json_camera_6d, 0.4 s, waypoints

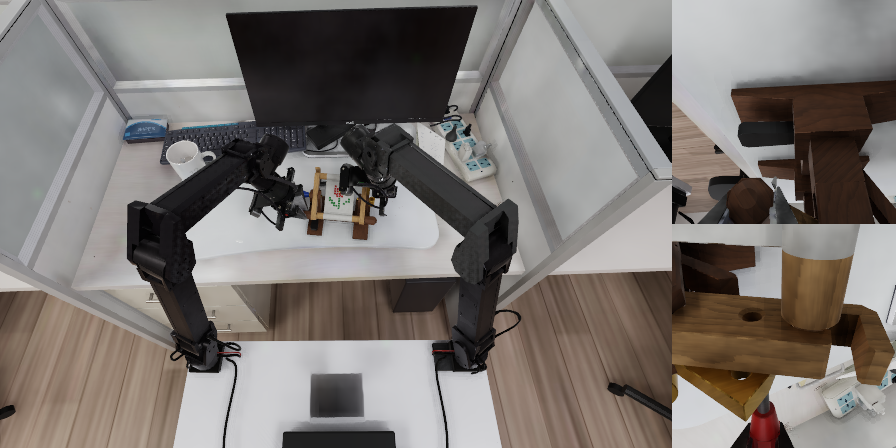R 130 -93 865, 26 14 96, 8 -99 12, 12. L -79 -27 882, 50 47 73, 11 -87 49, 20. Camera 833, -1 -50 -87
{"right": {"position": [0.130, -0.093, 0.865], "rotation": [-0.963, -0.045, 0.266, 0.080, -0.989, 0.121], "gripper": 0.012}, "left": {"position": [-0.079, -0.027, 0.882], "rotation": [-0.859, 0.164, 0.485, 0.110, -0.866, 0.488], "gripper": 0.020}}

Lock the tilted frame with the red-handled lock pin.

{"right": {"position": [0.123, -0.092, 0.866], "rotation": [-0.968, -0.044, 0.247, 0.080, -0.987, 0.137], "gripper": 0.000}, "left": {"position": [-0.079, -0.027, 0.882], "rotation": [-0.859, 0.163, 0.485, 0.110, -0.867, 0.486], "gripper": 0.007}}
